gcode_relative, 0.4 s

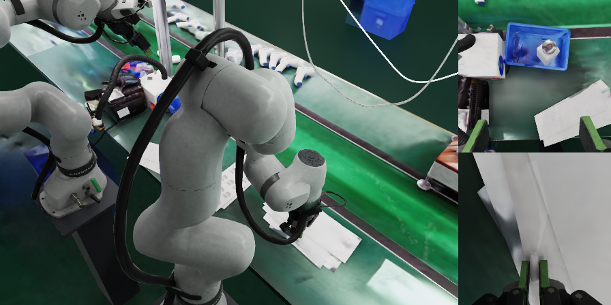R 359 -352 31, 1 -2 -100, 96 -27 1, 9. L 346 351 391, 45 -1 -89, -3 -100 0, 86. Camera -255 -660 1040, 50 50 -71, 71 -71 1

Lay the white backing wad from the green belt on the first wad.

T1 G91 G1 X0.9 Y0.0 Z0.8 A0.0 B0.0 C0.0 S38.3
T2 G91 G1 X0.0 Y0.0 Z0.0 A0.0 B0.0 C0.0 S85.6
